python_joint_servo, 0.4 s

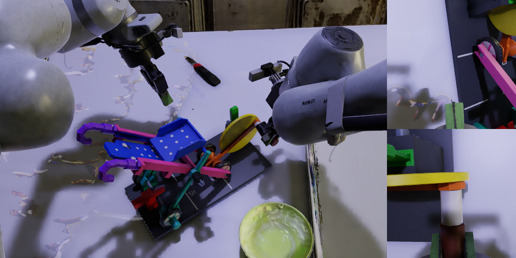R joints -16 28 37 -124 -9 159 -11, 568 -48 94, 13 28 -95, 60 -79 -15, 21. L joints 6 42 -7 -79 -20 101 63, 644 204 141, -31 -42 -85, -74 -46 49, 1. Camera -8 13 846, 62 13 -78, 9 -99 -9
right.servo_j([-0.276, 0.493, 0.640, -2.164, -0.160, 2.769, -0.196])
right.gripper.move(0.021)
left.servo_j([0.100, 0.738, -0.130, -1.375, -0.355, 1.756, 1.098])
left.gripper.move(0.001)

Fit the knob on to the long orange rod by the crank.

right.servo_j([-0.274, 0.496, 0.635, -2.161, -0.162, 2.766, -0.197])
right.gripper.move(0.000)
left.gripper.move(0.000)
